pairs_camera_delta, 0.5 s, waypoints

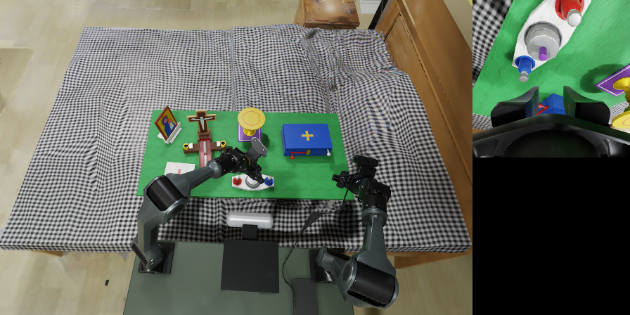R 408 84 971, 16 -4 99, -95 -29 14, 66. L 71 38 1067, 37 13 92, -59 -73 34, 30. Camera 1347, 2 -47 -88

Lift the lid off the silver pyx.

R: position x=+0 y=+0 z=+0 rotation rx=+0.1 ry=+0.0 rz=+0.0 grip=+1 | L: position x=-7 y=+30 z=+24 rotation rx=-7.7 ry=-7.0 rz=+0.4 grip=-1
